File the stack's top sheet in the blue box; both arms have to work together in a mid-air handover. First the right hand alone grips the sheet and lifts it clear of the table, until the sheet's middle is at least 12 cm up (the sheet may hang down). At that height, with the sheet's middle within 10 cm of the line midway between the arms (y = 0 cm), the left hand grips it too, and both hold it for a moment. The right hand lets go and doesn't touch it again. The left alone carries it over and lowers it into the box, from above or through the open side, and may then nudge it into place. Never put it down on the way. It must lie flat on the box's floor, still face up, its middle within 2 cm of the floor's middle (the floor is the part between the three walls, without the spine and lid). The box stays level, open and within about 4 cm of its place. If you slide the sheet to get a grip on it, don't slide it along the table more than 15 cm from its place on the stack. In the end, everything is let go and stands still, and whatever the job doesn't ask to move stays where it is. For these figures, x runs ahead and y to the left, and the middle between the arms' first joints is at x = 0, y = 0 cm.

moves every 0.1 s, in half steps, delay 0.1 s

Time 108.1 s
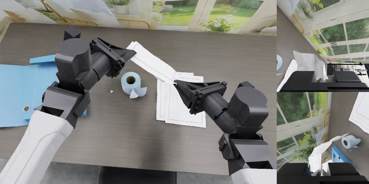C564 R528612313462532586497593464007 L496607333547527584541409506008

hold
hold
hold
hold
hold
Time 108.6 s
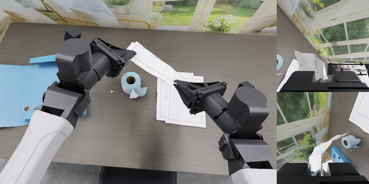C564 R528612313462532586497593464007 L497608333547527584541409507008

hold
L500496500
L500496500
hold
R500500500500500500514
hold
L500496500
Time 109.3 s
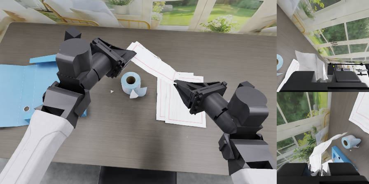C564 R528612313462532586497593464023 L497608333547527584542409507007

R500500500500500500485
R500500500500500500488
hold
hold
hold
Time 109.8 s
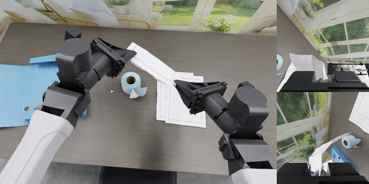C564 R528612313462532586497593464007 L497607333547527584542409506007

hold
R504496491500500500517
R508494483500500500517
R520486459500500500524 L483500502500496498493
R528486441498498500511 L469502503501494496493
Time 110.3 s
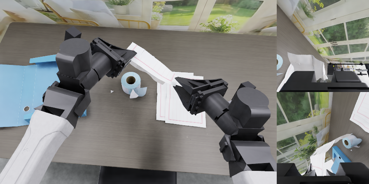C564 R528608311462530587497594467030 L497607333547527584542409506007

R539496429494498501513 L439506504499490494493
R540510427487496501500 L415508503500486492493
R532526436483494502500 L412506498500486490493
R522536450481492502500 L413494494503486488493
R513540460481492504500 L420484491505488487493
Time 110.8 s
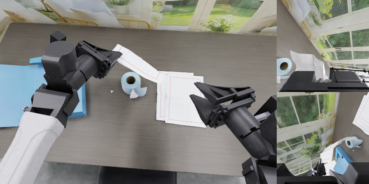C564 R537600300465525590497596472043 L482612335539530587540409514007

R510540465481492504500 L416486491508488485493
R506538475483492504500 L441488490507492487493
R500536482485494503500 L441492490505492489493
R494534488487494503500 L438490494505492487493
R494532490487496503500 L424492492505490487493
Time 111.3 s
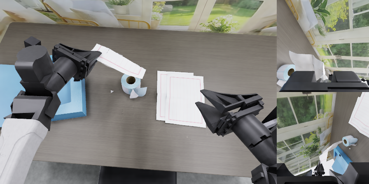C564 R539601296463528589497595469043 L469612336533528590534407516007

R496530493487496503500 L438492492505490489493
R496530493487496503500 L439492490505490489493
R497528495489496502500 L439492490505492489493
R499522498491498502500 L425492488505490487493
R500512500 L439492490505492489493
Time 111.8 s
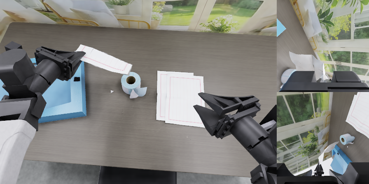C564 R538604295461531587497594465043 L453613337526527593528406520007

R501506502 L438496492505490489493
R503502505 L440498492505492489493
R503500505 L428502493503490488493
R503500505 L440502494502492490493
L439508498502490490493
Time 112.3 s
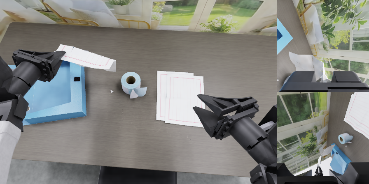C564 R539605295461532586497593463043 L438612337517525595523405521007

L438512502501492488493
L423518503501490488493
R500496500 L438518502498492489493
R500496500 L436514503500490490493
R500496500 L436506503503490488493
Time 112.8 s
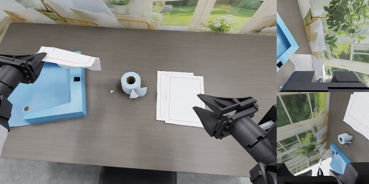C564 R539605295461533586497593463043 L425615337511526596517404524007

L423502505503490488493
L437498504504492491493
L433494505504490491493
L435490505506490491493
L422490508507488489493
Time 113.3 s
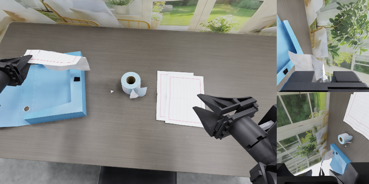C564 R539605295461533586497593463043 L412618338505527596510404527007

L437492506506490491493
L432496502504490491493
L431496504504490491493
L418494508504488491493
L437498504504490493493
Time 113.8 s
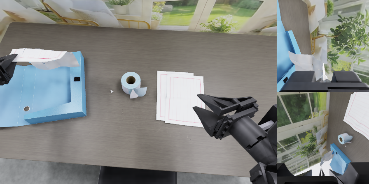C564 R539605295461533586497593463043 L398618339498527596504404527007

L434506501504490491493
L434512503502490490493
L429512506504490491493
L437534508504490493493
L449554507504492493493
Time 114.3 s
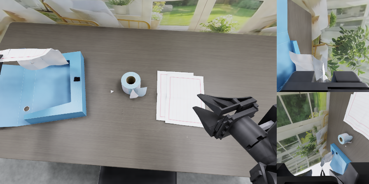C564 R539605295461533586497593463043 L384623340491528596498404528007

L467550509505496495493
L482570500501498496493
L492586492
L495582486499500496493
L497580469493500496493
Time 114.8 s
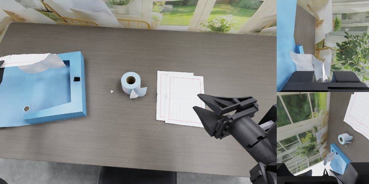C564 R539605295461532586497593463043 L381635341490529595496404529007

L499572451486500497493
L502556447488500497493
L507548434484500498493
L515542426482502498493
L520532425482502500493
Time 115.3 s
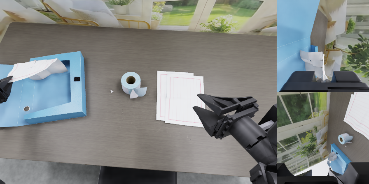C564 R539605295461532586497593463043 L381649332490540591492408539007

L521534421480502499493
L523544419478502497493
L522546425478504497493
L518556442475504500493
L513562460474506506493
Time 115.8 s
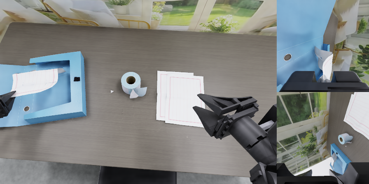C564 R539605295461532586497593463043 L383656320491551585492414551007

L509560488476508517493
L503560505478506522493
L500556518482506523493
L498542516488504516493
L491530512495506523493
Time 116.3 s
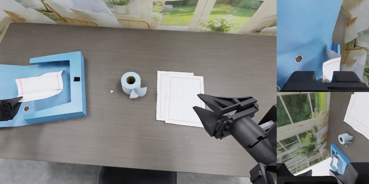C564 R539605295461532586497593464043 L384665321490560579503421561007

L488520509499508531493
L487516511501508531493
L496518507508512537493
L501524502511516540493
L507524496518516537493
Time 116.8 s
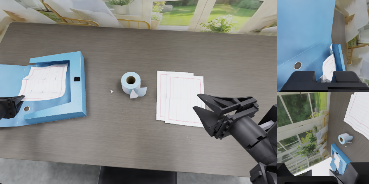C564 R539605295461532586497593464043 L383668322485557581521422559007

L512510494524518537493
L508492500528514529493
L507476504529514525493
L503468507525510518493
L501470504518506512493
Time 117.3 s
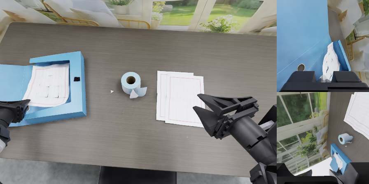C564 R539605295461532586497593464043 L384672322484547587536421550007

L504478501512504509493
L505486495509504506493
L506490493507502504493
L506490493
L504486499
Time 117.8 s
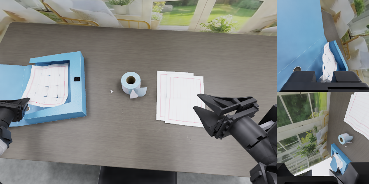C564 R539605295461532586497593464043 L385671322485544589539420546007

L500484500
L498490501
hold
L500506498
L500508498
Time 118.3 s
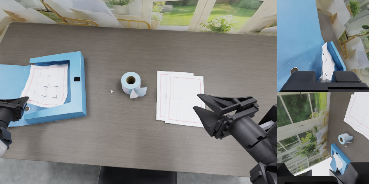C564 R539605295461532586497593464043 L385668323484541590541420543007

L500508498
L500508498
L500508498
L500508498
L500506498
L500506498
L500506498
L500506498
L500506498
L500504498
L500504500
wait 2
L507502497
L513500497
L531496497
L540488497
L538478503
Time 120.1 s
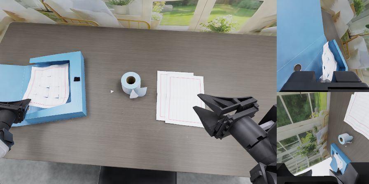C564 R539605295461532586497593464043 L388672320484544588538420547007

L533470508505500505493
L524474510505498505493
L523478507505498505493
L522480509505498503493
L518478510505500503493
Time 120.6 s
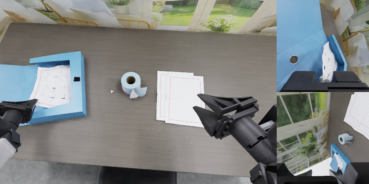C564 R539605295461532586497593464043 L394671321485545588538421547007

L516474512507500506493
L516472512507500506493
L518474510507500506493
L512474509509500506493
L506476508509500506493
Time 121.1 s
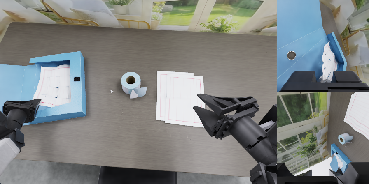C564 R539605295461532586497593464043 L397671321485546588538421548007

L502474509509500506493
L500470510509500506493
L499470512508502508493
L499470512508502508493
L500472510509502506493
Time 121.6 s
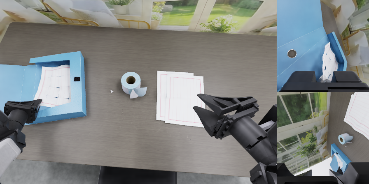C564 R539605295461532586497593464043 L398671321484545588538421548007

L500478510507502506493
L498486508505500503493
L499494504
hold
hold
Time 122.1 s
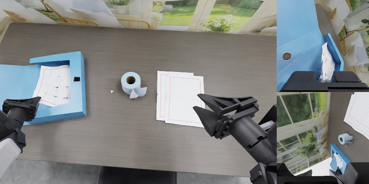C564 R539605295461532586497593464043 L398668322484542589540420545007

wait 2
L499500504500500500507
L499500506
L500500508500500500514
L500498510500500500511
L500496510500500500513
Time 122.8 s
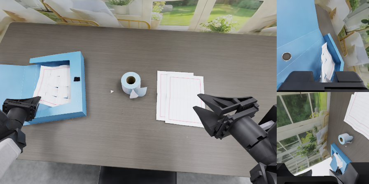C564 R539605295461532586497593464043 L398668323483542589540420545022

L500494510
L494496501498500500508
L490498489
L482498471
L478498456
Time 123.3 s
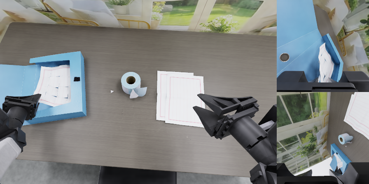C564 R539605295461532586497593464043 L397667323483541590540420544027

L472484436
L479476423495504497500
L493460416493506494510
L500448414491508494510
L509460428490510491507
